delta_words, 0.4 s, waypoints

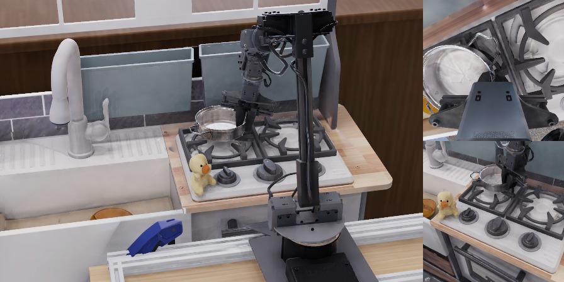R 63 779 1284, -12 99 0, 97 12 -20, 8. Camera 830, 0 54 84, 100 0 0

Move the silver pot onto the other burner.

R right 88 up 26 away 5 tipaway 2 close 8
